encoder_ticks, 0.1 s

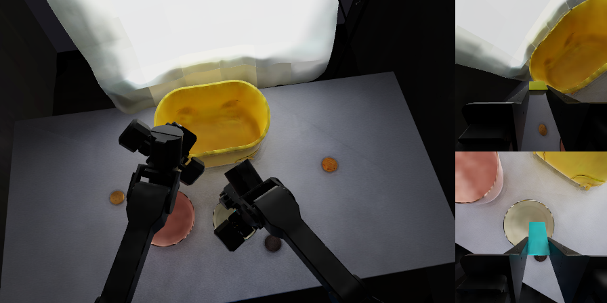R joints 27 110 95 -61 -2 -8, 370 -53 111, 20 13 -97, 58 -81 1, 26. L joints -19 113 104 -30 -19 34, 543 122 224, 81 6 -59, -39 -70 -60, 24. Camera 149 20 996, 41 -5 -91, -12 -99 0
2356,3300,3130,1350,2031,1955,26,1830,3331,3231,1712,1834,2434,24

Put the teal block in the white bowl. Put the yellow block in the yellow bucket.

2389,3338,3156,1369,2049,2046,21,1838,3354,3262,1739,1827,2371,19
